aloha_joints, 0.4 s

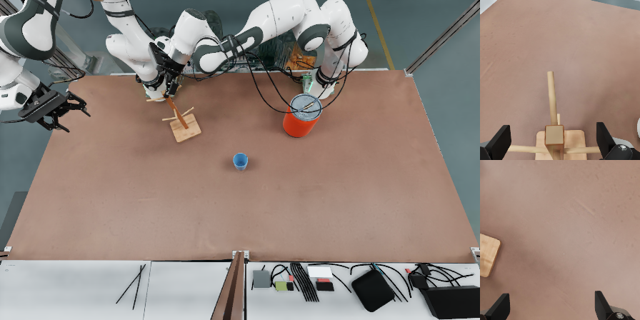R joints -11 -18 -3 -119 8 105 -61, 475 -605 434, 12 13 -98, 72 -69 0, 89. L joints -65 43 -17 -66 30 146 -26, 259 -343 358, 29 -61 -74, -91 -42 0, 89. Camera 854 33 1067, -34 -2 -94, 0 100 -2
[-1.126, 0.742, -0.296, -1.157, 0.516, 2.553, -0.456, 1.00, -0.189, -0.310, -0.055, -2.070, 0.147, 1.824, -1.070, 1.00]

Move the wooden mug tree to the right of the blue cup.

[-1.075, 0.568, -0.334, -1.354, 0.493, 2.568, -0.459, 1.00, -0.189, -0.310, -0.055, -2.070, 0.147, 1.824, -1.070, 1.00]
